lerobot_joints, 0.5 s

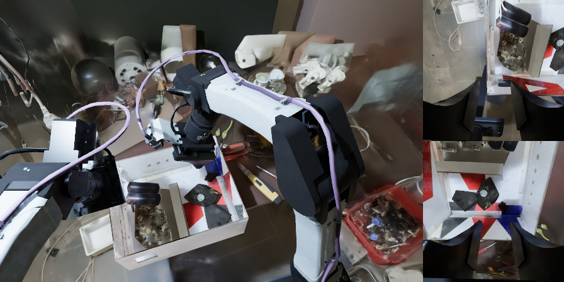R joints 20 111 88 -60 -24 -71, 347 -52 194, -4 42 -91, 100 5 -2, 45. L joints -15 74 57 -49 -8 -16, 264 163 234, 43 2 -90, 5 -100 0, 49. Camera -10 -3 797, 54 -14 -83, -26 -97 0
{"right_j1.pos": 20.1, "right_j2.pos": 111.3, "right_j3.pos": 88.3, "right_j4.pos": -60.1, "right_j5.pos": -24.0, "right_j6.pos": -71.4, "right_grip.pos": 52, "left_j1.pos": -14.7, "left_j2.pos": 74.2, "left_j3.pos": 57.1, "left_j4.pos": -48.6, "left_j5.pos": -7.8, "left_j6.pos": -16.1, "left_grip.pos": 57}

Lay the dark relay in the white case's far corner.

{"done": true}
